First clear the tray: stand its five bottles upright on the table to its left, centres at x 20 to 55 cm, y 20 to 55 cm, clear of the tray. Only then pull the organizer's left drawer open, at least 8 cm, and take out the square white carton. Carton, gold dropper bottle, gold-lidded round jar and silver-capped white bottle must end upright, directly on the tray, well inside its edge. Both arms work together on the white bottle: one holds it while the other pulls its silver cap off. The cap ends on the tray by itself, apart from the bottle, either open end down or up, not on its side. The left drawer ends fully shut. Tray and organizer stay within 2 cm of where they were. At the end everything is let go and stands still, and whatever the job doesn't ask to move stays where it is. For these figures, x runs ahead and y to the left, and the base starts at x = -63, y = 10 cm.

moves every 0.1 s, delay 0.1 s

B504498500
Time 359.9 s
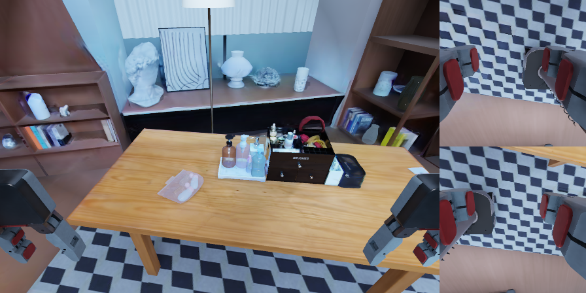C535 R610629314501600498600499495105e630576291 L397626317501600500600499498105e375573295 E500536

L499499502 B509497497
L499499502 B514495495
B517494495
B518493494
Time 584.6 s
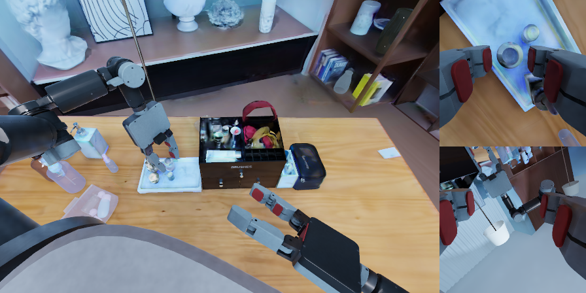C552 R514623304419499559450448431106e597624183 L443683374517598487440500420066e394582337 E527552

L497483503
L496471503
L496459504
L499458494500493498540
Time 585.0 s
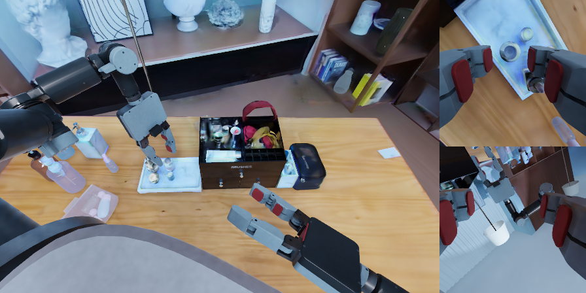C552 R514623304419499559450448431106e597624183 L442672375517598487440499420063e391577338 E527552

L503459483499486496540
L501462479499485496515
L500462478499485495500
L500462479499485495500
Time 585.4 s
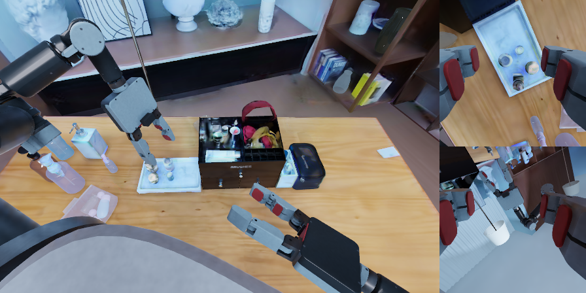C552 R510623306420499560450448431106e593625184 L440654370525596489458501409106e378573338 E527552

L500462479499485496500
L503461479499485495500
L501462479499485495500
L500462479499485496500
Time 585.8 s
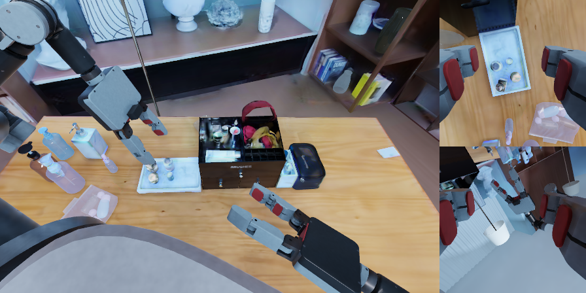C552 R510623306420499560450448431106e593625184 L441637360535594494481501402106e367568332 E527552

L501461480500484496500
L500479489500491498500
L499496498
hold
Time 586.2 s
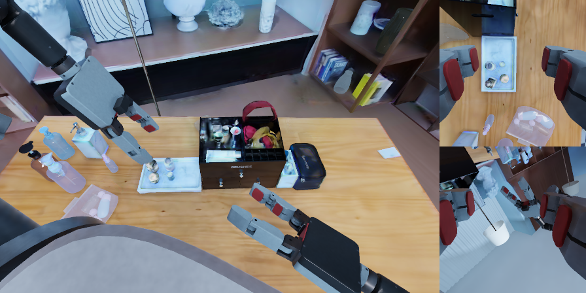C552 R514623304419499559450448431106e597624183 L444625351539592500500500400106e364563325 E527552

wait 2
B498505505
B496509510
B494513515
B493516516
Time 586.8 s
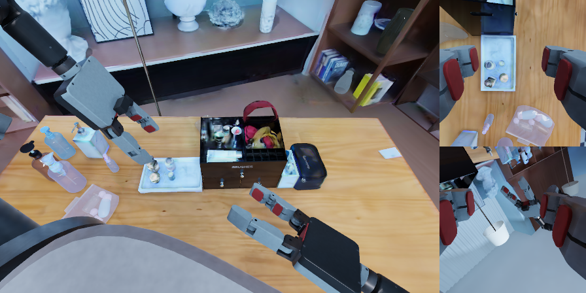C552 R513623304419499559450448431106e597624184 L443625351539592500500500400106e363563324 E527552

B493517519
B493517519
B494518519
B494517519
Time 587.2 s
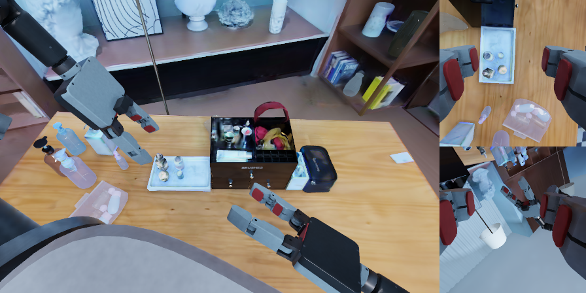C552 R514621303419499559450448431106e598623182 L444623350539592500500500400106e364561323 E527552

B494517519
B494517519
B493517520
B493517520
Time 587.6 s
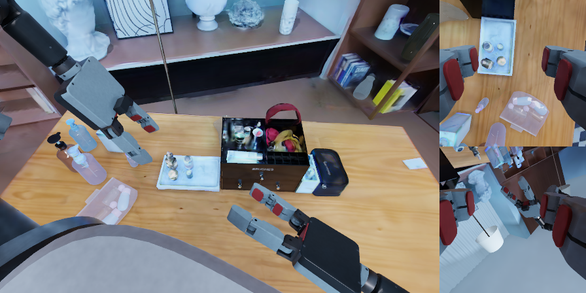C552 R510625305419499559450448431106e595626184 L440626352539592500500500400106e360564324 E527552

B493517520
B494517520
B494517519
B494517519
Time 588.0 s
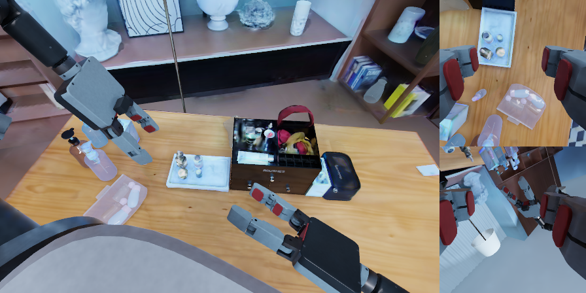C552 R518620304419499559450448431106e601622182 L448622351539592499500500400106e368560324 E527552

B494517519
B494517519
B493518519
B495513514
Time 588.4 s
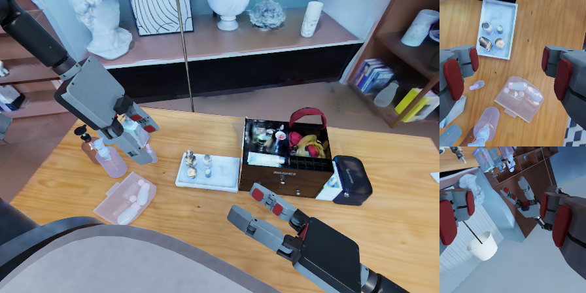C552 R516624300419499559450448431106e600626179 L446626346539592500500500400106e366564320 E527552

B497509509
B499504505
hold
hold
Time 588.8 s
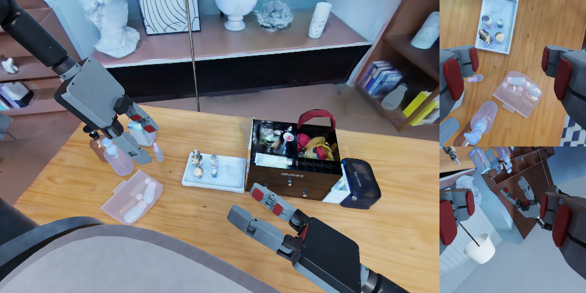C552 R514625303420499560450448431106e597626182 L445627351539592499499500400106e364565325 E527552

hold
hold
R500502501501500498500e500500501
R498507501503499494500e501500503
R495514501507498489500e503500507
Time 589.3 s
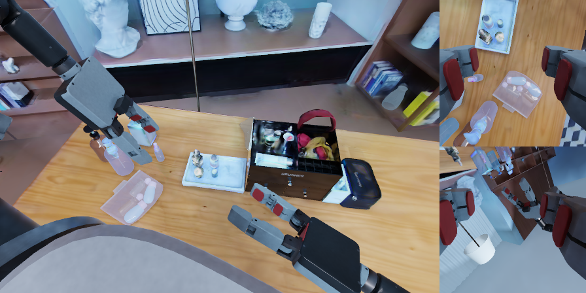C552 R514627304420501560448450431106e597626182 L445627351539592499499500400106e364565325 E527552

R493520501511496484500e505500510
R494526501514495480500e506499513
R496530503518493476500e507499515
R497535503520491473500e507498518
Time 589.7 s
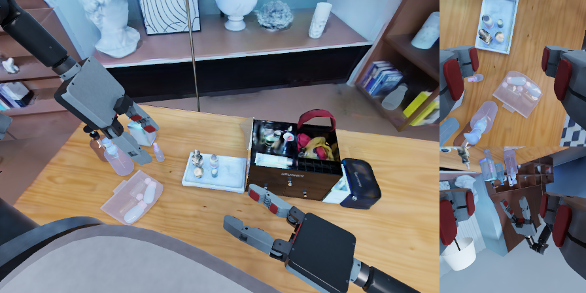C552 R512636304418512556443479420106e599626187 L445627351539592499499500400106e364565325 E527552

R500538505522490471500e508497519
R505540507523489469500e509497520
R510540509525487467500e509496521
R514540511526485466500e509494522
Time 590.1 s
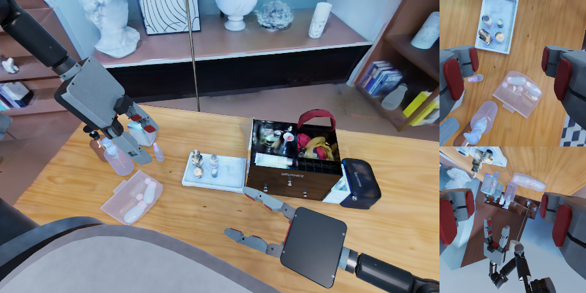C552 R513653307420532550460533415106e603625195 L445627351539592499499500400106e364565325 E527552

R520538514525484466500e509493522
R525534516525483465500e508493522
R529530519525482466500e508492521
R531525521523482467500e508491520
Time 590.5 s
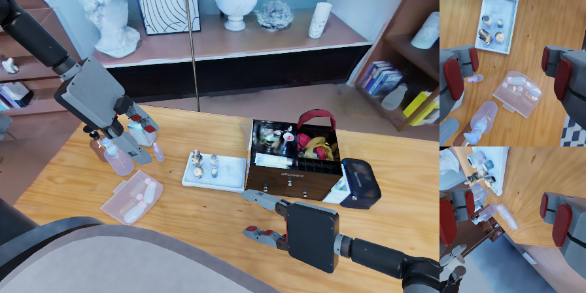C552 R522669313431554548511573433106e606622204 L445627351539592499499500400106e364565325 E527552

R534520522521483468500e507491518
R532514521519484471500e507492516
R530510521516486474500e506492514
R527506519513487477500e504493513
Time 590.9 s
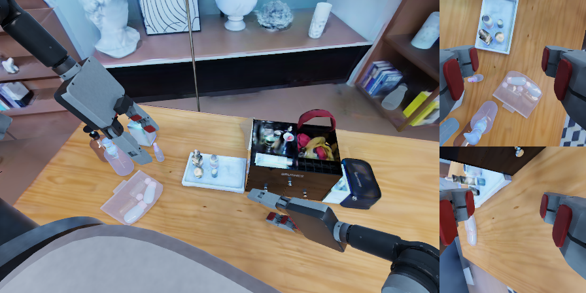C552 R536678322448568552560573466106e610618212 L445627351539592499499500400106e364565325 E527552

R523502516511489482500e503494510
R517501512508492487500e503496506
R509501506504496493500e502497504
R503500502501499498500e501499502
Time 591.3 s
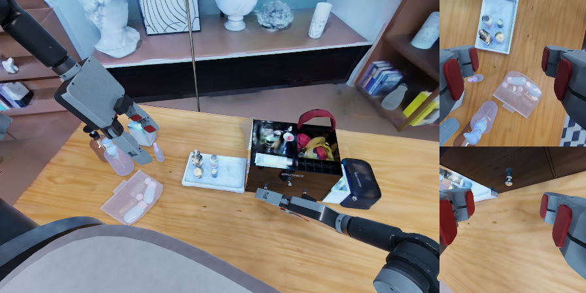C552 R545679328458572555580558485106e611616215 L445627351539592499499500400106e364565325 E527552

hold
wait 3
R497504504500500499460
R494507508500499499460
R495504506500499500476
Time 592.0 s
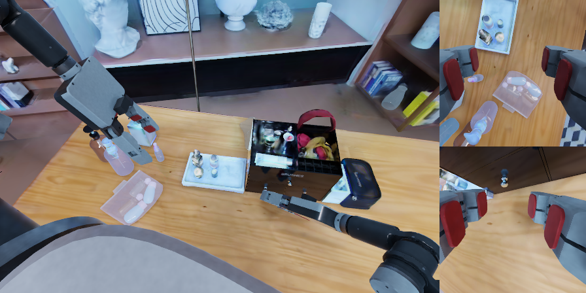C552 R546682329459573555581556485067e610616216 L445627351539592499499500400106e364565325 E527552

R496505506500500500480e480507499
R495508508500500500508e475508500
R494505506
R497504505
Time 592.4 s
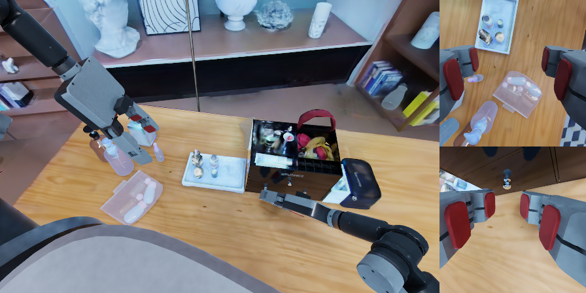C552 R543684331459573554582556486044e604617218 L445627351539592499499500400106e364565325 E527552

R497505507
R497506507e487501503
R497505507500500500505e486502503
R495505508
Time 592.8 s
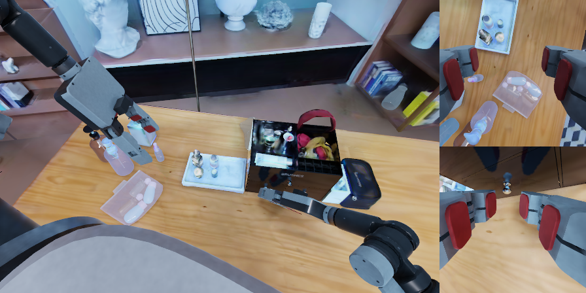C552 R542686335459573555582556487044e600617220 L445627351539592499499500400106e364565325 E527552

R496506508
R497506507
R497506507
R498504504500500500492
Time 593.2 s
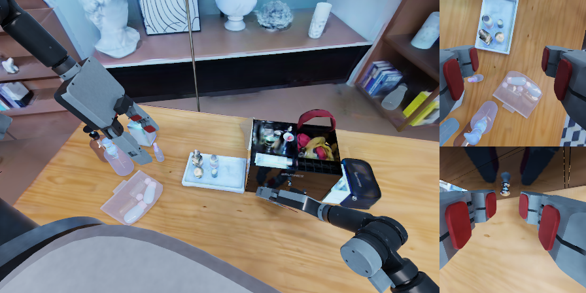C552 R541689337459573554582556486041e598616222 L445627351539592499499500400106e364565325 E527552

R499501502500500500494
R499501501500500500494
R500501500500500500495e494502498
R500501501500500500496e494502498
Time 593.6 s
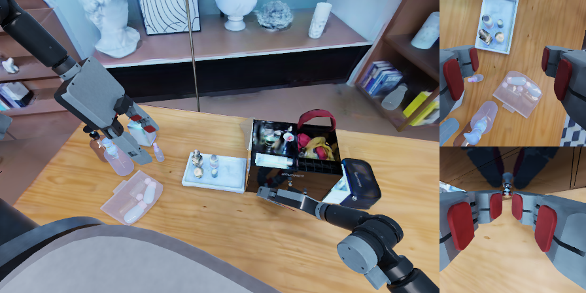C552 R540690338458573554581556486022e597616223 L445627351539592499499500400106e364565325 E527552

R498500501500500500492
R499501500500500500505
R499501501
R499501497
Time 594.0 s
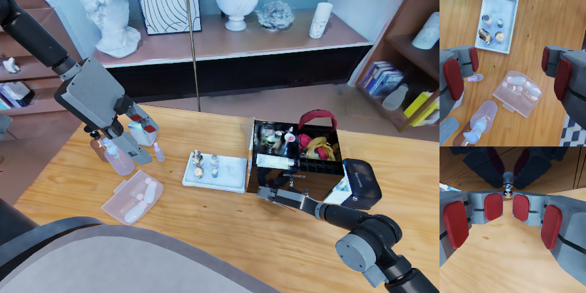C552 R540690338459573554582556486012e595616223 L445627351539592499499500400106e364565325 E527552

R499499492
R498500489
R498500487
R498500486
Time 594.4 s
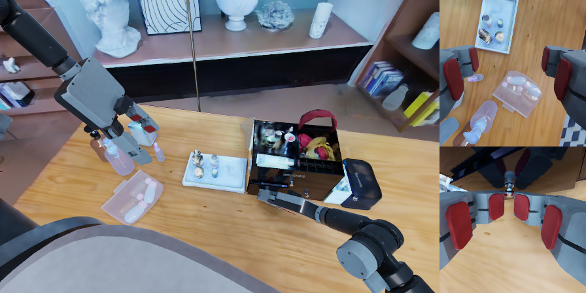C552 R539690335459573554581556486013e595618220 L445627351539592499499500400106e364565325 E527552

R498500486
R498501486
R498501490
R498500489e493506488
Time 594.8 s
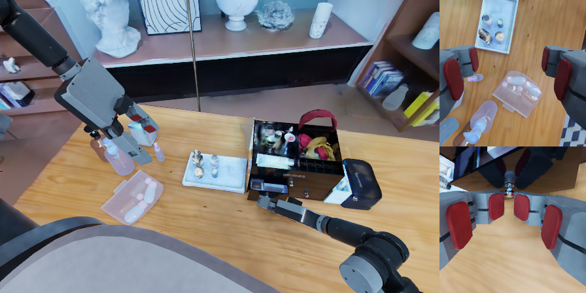C552 R539690329459573554581556486013e595621214 L445627351539592499499500400106e364565325 E527552

R498500487e492507485
R498501486
R498500486
R498500486
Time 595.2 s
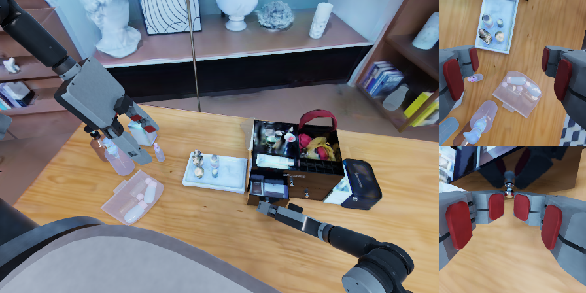C552 R538690324459573554581556486013e593623209 L445627351539592499499500400106e364565325 E527552

R498501489
R499501489
R498500487e491505485
R498500486e489505484
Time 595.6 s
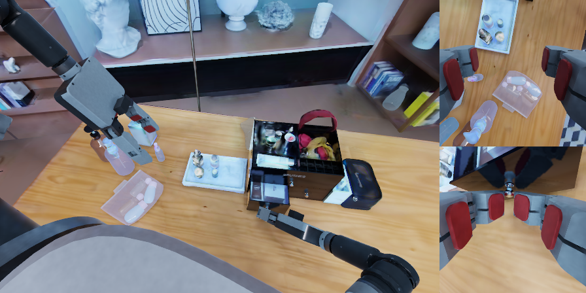C552 R537690319459573554582556486013e592625204 L445627351539592499499500400106e364565325 E527552

R497500486
R498500486
R498500489
R498501489
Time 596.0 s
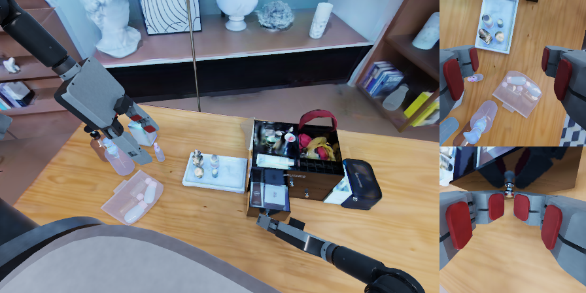C552 R537690313459573554582556486013e589627198 L445627351539592499499500400106e364565325 E527552

R498501487
R498500487e490502485
R498500488e488502486
R498501489
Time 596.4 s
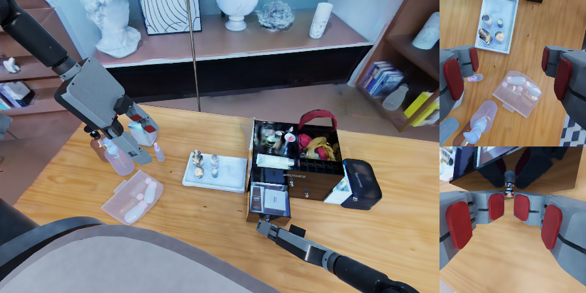C552 R536690308459573554582556487013e587627193 L445627351539592499499500400106e364565325 E527552

R498500490
R499500492
R499500493
R499500493e490500491
